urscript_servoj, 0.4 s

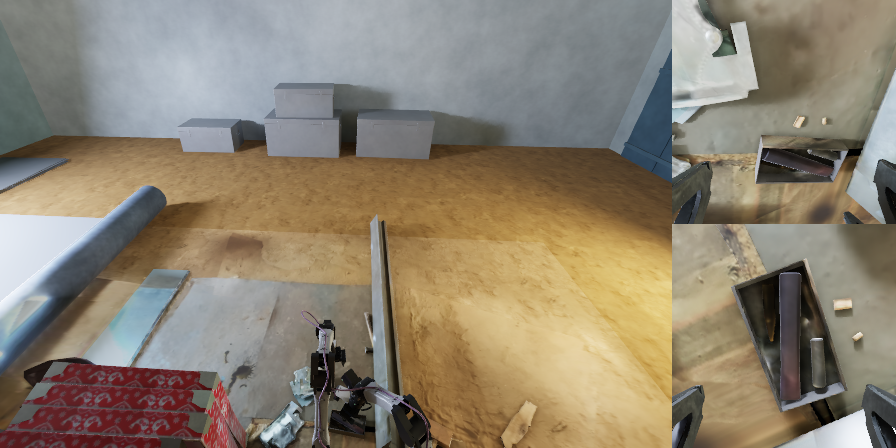R joints 56 130 99 -44 -7 -21, 262 192 158, 6 28 -96, 98 -21 0, 89. L joints 16 130 110 -73 11 -4, 421 318 203, 1 -19 -98, 34 -92 18, 89. Camera -512 7 1625, 81 26 -53, 30 -95 0
servoj([0.9720, 2.2738, 1.7347, -0.7642, -0.1137, -0.3681]) # right
rq_move(3) # right
servoj([0.2780, 2.2603, 1.9220, -1.2741, 0.1860, -0.0651]) # left
rq_move(3) # left

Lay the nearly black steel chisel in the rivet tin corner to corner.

servoj([0.9709, 2.3119, 1.7185, -0.7787, -0.1008, -0.3772]) # right
rq_move(0) # right
rq_move(0) # left
